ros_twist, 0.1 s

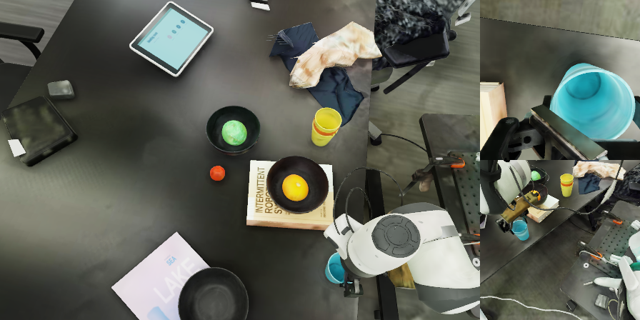R 502 237 83, -1 -1 -100, 0 100 -1, 80. Camera 749 396 976, 3 -44 -90, -100 -7 0

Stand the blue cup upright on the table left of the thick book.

twist: {linear: {x: -0.002, y: 0.001, z: -0.004}, angular: {x: 0.00, y: 0.00, z: 0.00}}
gripper: {position: 0.040}
